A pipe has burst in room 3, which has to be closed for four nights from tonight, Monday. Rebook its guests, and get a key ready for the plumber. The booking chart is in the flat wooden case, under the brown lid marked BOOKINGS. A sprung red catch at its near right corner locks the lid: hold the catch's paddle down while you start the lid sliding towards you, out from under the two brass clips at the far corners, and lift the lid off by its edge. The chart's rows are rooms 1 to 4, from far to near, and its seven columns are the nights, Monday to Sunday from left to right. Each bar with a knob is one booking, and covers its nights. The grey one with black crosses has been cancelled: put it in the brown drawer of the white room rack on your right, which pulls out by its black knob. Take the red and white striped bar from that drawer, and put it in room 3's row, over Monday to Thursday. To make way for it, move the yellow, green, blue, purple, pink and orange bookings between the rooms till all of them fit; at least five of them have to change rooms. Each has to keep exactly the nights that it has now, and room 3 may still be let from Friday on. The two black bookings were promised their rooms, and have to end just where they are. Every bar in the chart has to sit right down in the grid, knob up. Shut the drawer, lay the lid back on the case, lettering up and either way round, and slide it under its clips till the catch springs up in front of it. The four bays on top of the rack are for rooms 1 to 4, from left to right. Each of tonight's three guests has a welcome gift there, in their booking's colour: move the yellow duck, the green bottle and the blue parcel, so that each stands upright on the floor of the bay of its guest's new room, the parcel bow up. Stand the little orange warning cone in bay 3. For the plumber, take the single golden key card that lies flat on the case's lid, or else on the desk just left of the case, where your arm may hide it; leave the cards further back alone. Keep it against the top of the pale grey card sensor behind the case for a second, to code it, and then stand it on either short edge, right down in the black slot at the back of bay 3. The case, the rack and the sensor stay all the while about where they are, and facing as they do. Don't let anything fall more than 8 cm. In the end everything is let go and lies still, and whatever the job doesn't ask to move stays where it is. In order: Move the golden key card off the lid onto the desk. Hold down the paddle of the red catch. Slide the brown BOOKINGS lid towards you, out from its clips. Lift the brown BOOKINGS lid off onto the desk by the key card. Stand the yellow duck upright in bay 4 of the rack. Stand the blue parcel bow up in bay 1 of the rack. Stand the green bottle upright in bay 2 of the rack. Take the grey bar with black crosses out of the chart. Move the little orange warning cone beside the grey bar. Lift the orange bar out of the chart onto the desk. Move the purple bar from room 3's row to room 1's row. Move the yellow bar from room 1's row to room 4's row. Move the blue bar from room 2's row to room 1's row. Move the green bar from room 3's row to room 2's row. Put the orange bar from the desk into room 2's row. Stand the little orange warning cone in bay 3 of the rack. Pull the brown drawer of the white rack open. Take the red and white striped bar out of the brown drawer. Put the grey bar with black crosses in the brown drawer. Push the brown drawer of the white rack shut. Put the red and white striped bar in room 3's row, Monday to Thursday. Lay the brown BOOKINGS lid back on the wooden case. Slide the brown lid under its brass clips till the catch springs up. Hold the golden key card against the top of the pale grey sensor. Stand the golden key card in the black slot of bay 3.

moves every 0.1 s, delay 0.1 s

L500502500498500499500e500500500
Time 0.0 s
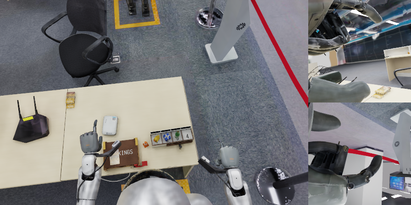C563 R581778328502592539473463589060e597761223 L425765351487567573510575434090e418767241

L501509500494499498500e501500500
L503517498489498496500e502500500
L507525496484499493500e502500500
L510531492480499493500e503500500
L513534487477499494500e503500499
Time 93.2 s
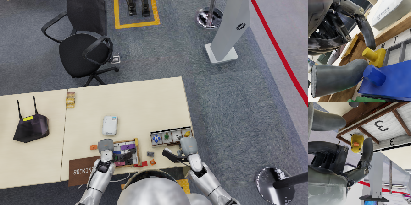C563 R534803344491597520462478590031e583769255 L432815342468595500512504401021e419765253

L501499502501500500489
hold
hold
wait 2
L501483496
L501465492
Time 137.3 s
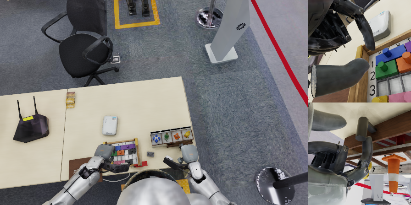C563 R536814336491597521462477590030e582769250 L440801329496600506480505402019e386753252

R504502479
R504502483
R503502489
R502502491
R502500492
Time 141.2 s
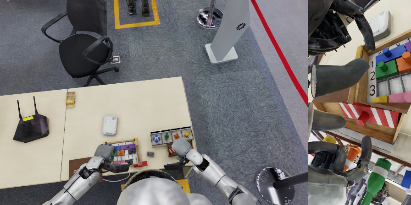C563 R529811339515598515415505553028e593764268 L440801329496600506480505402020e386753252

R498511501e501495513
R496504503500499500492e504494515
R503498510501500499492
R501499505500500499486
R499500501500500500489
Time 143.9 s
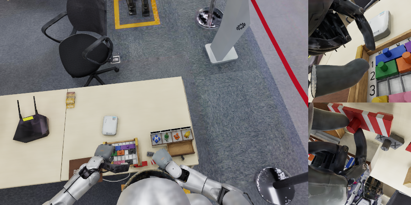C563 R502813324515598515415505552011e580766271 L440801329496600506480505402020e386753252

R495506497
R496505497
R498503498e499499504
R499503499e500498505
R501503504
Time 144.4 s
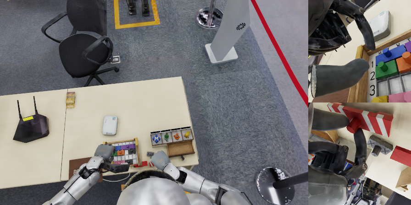C563 R500816322515598514415505552011e578766271 L440801329496600506480505402020e386753252

R501505502
R500503500
R500502499
R500502499
R500502499
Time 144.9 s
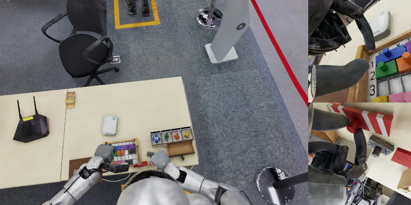C563 R500817323514598515415504553011e578766271 L440801329496600506480505402020e386753252

R501502499
R501502499
R501502499
R501502499
R501502499
R501502499
R501502499
R501502499
R501502499
R501502499
R501502499500499499515
R501502499500499499515
R501500501500500500507
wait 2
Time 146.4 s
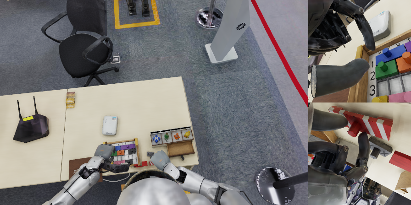C563 R500817322515598515415505552020e578766271 L440801329496600506480505402020e386753252

hold
R502495498
R503490496
R501480496
R500473498
R499482500
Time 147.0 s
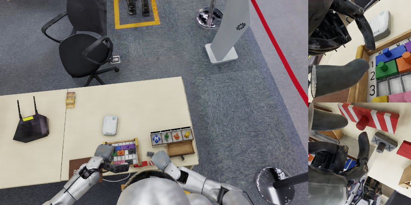C563 R501812321515598515415506552020e581766271 L440801329496600506480505402020e386753252

R500494501
hold
R499498501
R498498500
R498498500
R498498500
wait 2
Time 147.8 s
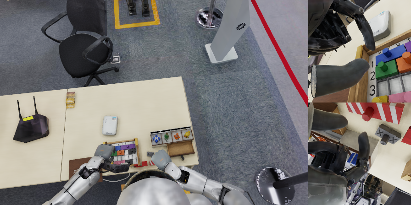C563 R501809321515598515415505552020e582765272 L440801329496600506480505402020e386753252

R496501504501498501500e497499504
R488503513504492502500e491496513
R481504522507486503500e485492522
R479501528509483504500e481489527
R483498527509483502500e482488526
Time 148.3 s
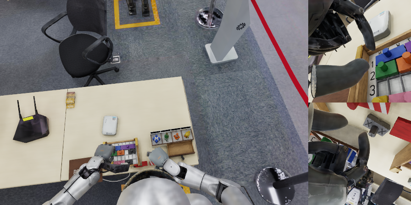C563 R495810327508597523408498539020e578764276 L440801329496600506480505402020e386753252

R490497519507488500500e488491518
R496497510504495500500e494496508
R499499502
hold
hold
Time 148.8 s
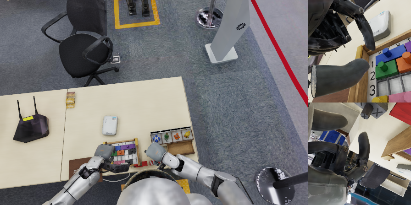C563 R492810333503595531403495525020e573761283 L440801329496600506480505402020e386753252

hold
R499511500500501500500
R498521500500502500500
R497520499
R496513498
R496506500499500500496
R497502501
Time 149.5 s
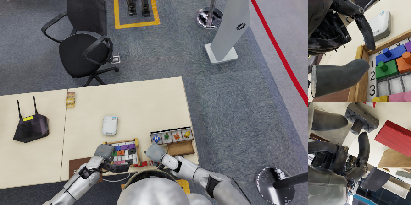C563 R491817333504595531404495527020e568761282 L440801329496600506480505402020e386753252

R498499501500500501490
R499499501500500501490
hold
hold
hold
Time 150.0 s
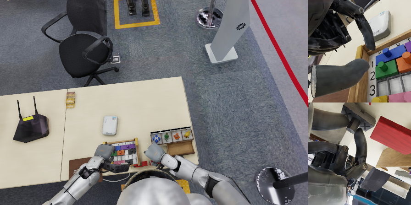C563 R490817334503595531404494527011e568761283 L440801329496600506480505402020e386753252

hold
R507483501500499499500
R513465502500498499500
R528473506501495500500
R538490508501492500500
R537498509501493499500
R535497509501494499500
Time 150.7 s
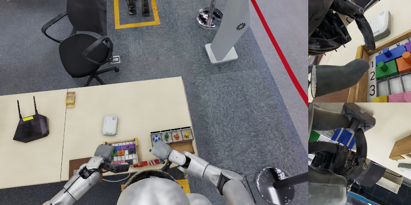C563 R500807334500595530402494518011e582759285 L440801329496600506480505402020e386753252

R536497508501493500500
R535498508501494500500
R536500508500494499500
R536500507500493499500
R534499508501494499500
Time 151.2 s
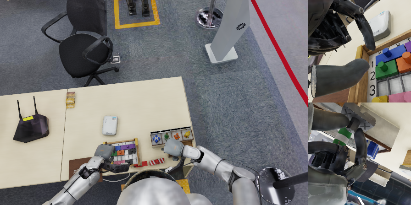C563 R516806337495595530400494504011e593755286 L440801329496600506480505402020e386753252

R520499506
R511507504
R508513502500499500500
R506515500
R503512500500499500500
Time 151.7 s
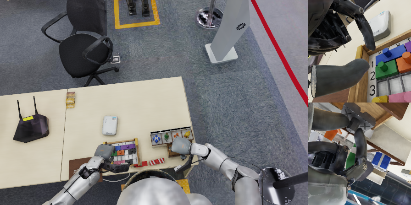C563 R525809339495595531400495500011e596754287 L440801329496600506480505402020e386753252

R502510499
R502508499500499500500
R501506499
R501505499
R500505499
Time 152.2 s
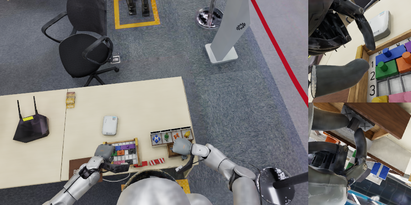C563 R527813339495595531400495499011e593755287 L440801329496600506480505402020e386753252

R499505499
R498505498
R499504498
R499503498
R499502498
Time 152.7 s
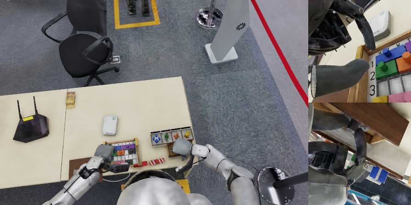C563 R527815339494595531400494499011e591755287 L440801329496600506480505402020e386753252

R499502498
R500502498
R500501498
R500501498
R500501498
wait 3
R500501500500499500515
R500501500500499500515
R500499501500500500507
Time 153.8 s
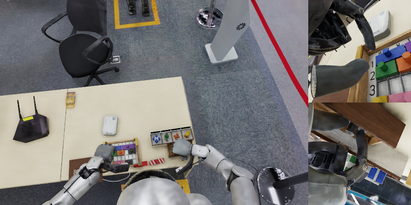C563 R527816339495595531400495498017e591755287 L440801329496600506480505402020e386753252

R499498502
R500498502
R500499502
R502494500
R504489498
R508484495499506502500
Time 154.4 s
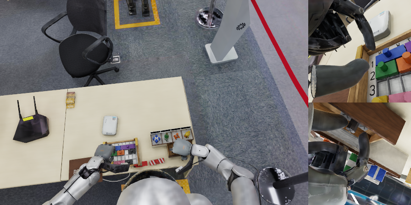C563 R527814339494595531400495497020e593755286 L440801329496600506480505402020e386753252

R509482491498511504500
R511490485497514505500
R512498482496517505500
R511502479495517506500e515510467
R510502479495517506500e512510467
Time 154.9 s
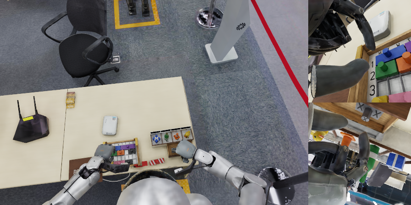C563 R530807335492595530404485522020e604755278 L440801329496600506480505402020e386753252

R509505476494517506500
R509502478495516506500
R509501479495517506500
R508501480495517507500
R507502480495517507500
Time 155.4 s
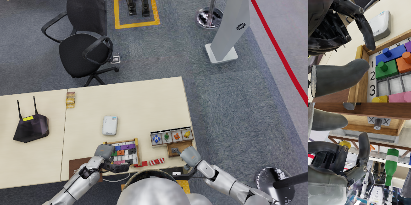C563 R535806327490596526418477553020e608759263 L440801329496600506480505402020e386753252

R507502481496517507500
R505504482496517507500
R503505484495517507500e486510465
R503517484496512505500e480512466
R500533477496508504500
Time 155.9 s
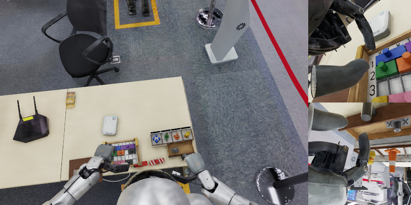C563 R539807321486596525442472577020e605762251 L440801329496600506480505402020e386753252

R499525492497504502500
R496511508
R495501523e483506505
R495499527e482507507
R492500517
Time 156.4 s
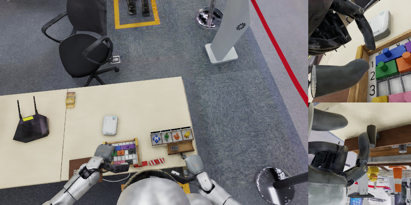C563 R539815323486596523447473580020e597766248 L440801329496600506480505402020e386753252

R495499516
R497499516
R497499515
R498499512
R498499509
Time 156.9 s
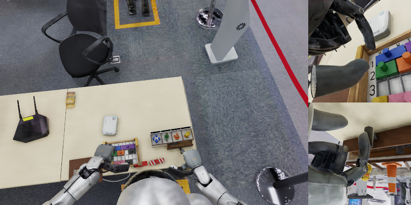C563 R538815330485596523447473580020e593767252 L440801329496600506480505402020e386753252

R498499507
R498499507
R499500505e494502499
R499500504e493502498
R497502501
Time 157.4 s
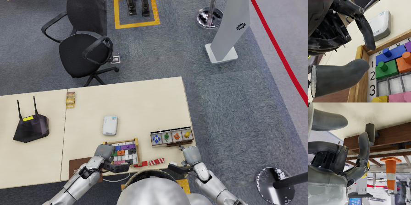C563 R537814334485596524447472580020e591767254 L440801329496600506480505402020e386753252

R498501503
R499500504
R499500502
hold
hold
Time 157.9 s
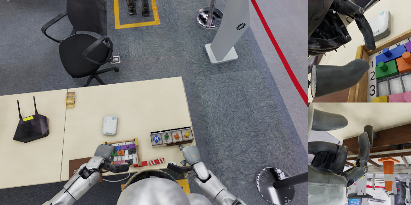C563 R537815335485596523447472580020e590768254 L440801329496600506480505402020e387753252

hold
R500495497 L515501499501507502500
R501489493 L529503497502514504500
R502492494 L523502498501511503500
R503485504494501502500 L522502499501510503500
R502474513489501504500 L529503498501514504500e516508509
R501476512494500503500 L523502498501511503500e515508505
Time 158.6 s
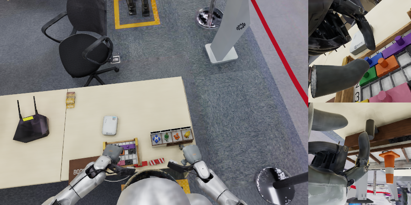C563 R537809335483597516448477583020e593767253 L451802328491599509460505408020e390754257

R501477513494501503500 L523501499501510502500
R501472515489501504500 L529504497501514504500
R500475513494500503500 L523502499501510503500
R500476513494501503500 L522502499501510503500
R501472515489501504500 L529503498501514504500
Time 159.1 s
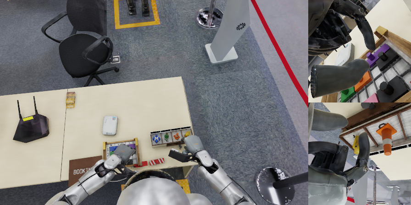C563 R537797341477597501451487586020e596765258 L464803326488598513442504419020e397756262

R500475514494500503500 L524501499501511503500
R500475514494501502500 L523501499502511503500
R500472515489501504500 L529503497501514504500
R498474514494500504500e486501513 L523501498501510503500
R498488507e487503503 L523501500502510503500
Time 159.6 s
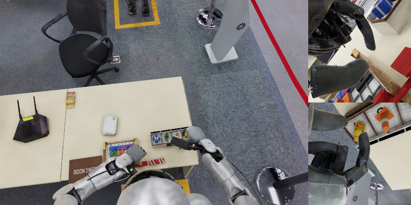C563 R538785348471594484453500588020e595764266 L478805325486597518425502434020e404756270

R494498499 L530504498501515504500
R498500498 L523501499501511503500
L519501500502509503500
L521503499501510504500e520500507
Re492503496 L523501499501510503500e521501506
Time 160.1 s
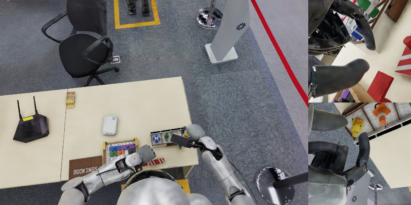C563 R537783349469594484453500588020e592765267 L490806323484596523413498450020e412754277

Re490504496 L514500499500506501500
R496501498 L509504500501504501500
L508507500501504501500
L509507499500504501500
L507505500500503501500
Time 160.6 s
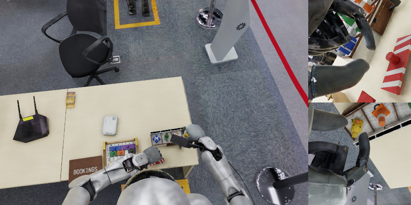C563 R537783349469594484452500588020e590766266 L497808323485595526409496459020e419754279

L505504500501503501500
Re491503496 L504503500
Re491503496 L504503500500502501500
R496500498 L504503500
L504503501500502501500e507502498
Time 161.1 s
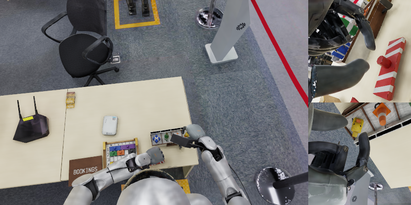C563 R537783349469594484453500588020e588766265 L499810322484595527407495463020e422754280

L503502500
L502501499
hold
hold
hold
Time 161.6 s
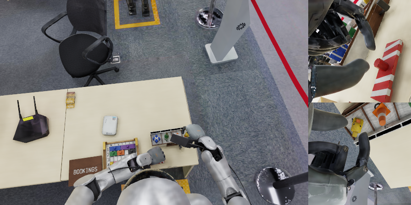C563 R537783349470594484453500588020e587766265 L500810322484595527407494465021e424754280

hold
L499508500500502500500
L498514500500504500500
L499514500
L500510502
L501505501501500500496
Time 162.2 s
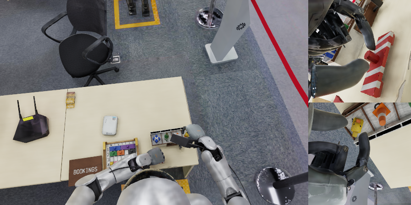C563 R537783349470594484453500588020e587766265 L500815323485595527406494468021e425755280

L501502501
L502500500500500500489
L501500500500500500490
hold
hold
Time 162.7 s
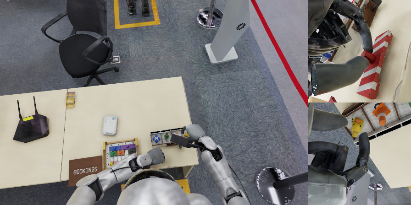C563 R537783349470594484453500588020e587766265 L500816323485595528406494467011e426754280

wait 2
L498477500
L497454500
L486458504
L474474505501502499500
L468483504
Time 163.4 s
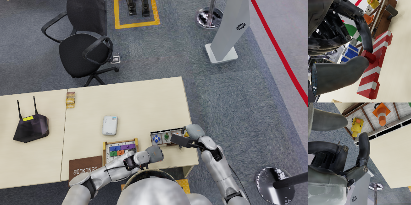C563 R537783349470594484453500588020e587766265 L496803323485595528405494468011e418753281

L468488504
L465495504500501500500
L464498504500502500500
L478498503
L478498502
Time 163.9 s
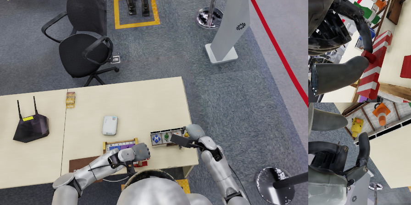C563 R537783349470594484453500588020e587766265 L479800325485595528405494470011e403749280

L471497502501501499500
L463499504501501500500
L478499502
L478498502
L471497502500502499500
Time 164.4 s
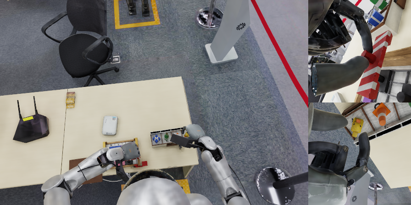C563 R537783349470594484453500588020e587766265 L466799326486595529404494472011e393746277

L463498504
L477498504
L477502503500501500500
L471506503
L466508504500500501500
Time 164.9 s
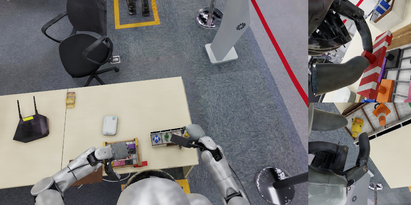C563 R537783349470594484453500588021e587766265 L452799327488595529403495475011e386742275

L479505502
L490510500
L496515500e503501503
L497517499e504501503
L498513501
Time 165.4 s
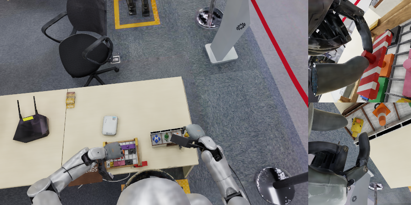C563 R537783349470594484453500588021e587766265 L444805328487595529403495475011e383741273

L498510501
L499509499
L499507499
L500507499
L499507499
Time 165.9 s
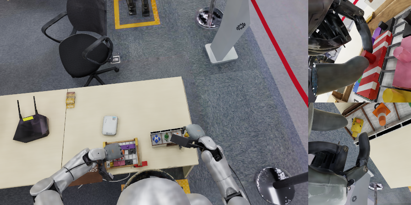C563 R537783349470594484453500588021e587766265 L443810328487595529403495475011e385742274

L499507499
L499505499
L500503499
hold
hold
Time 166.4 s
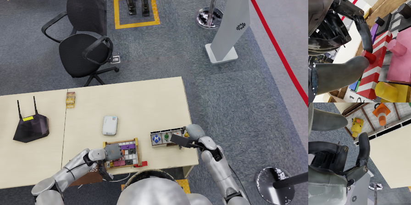C563 R537783349470594484453500588021e587766265 L443812328487595529403495475011e386743274

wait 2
L500502499500502499500
L500505499
L499504499
L500504499
L500504500
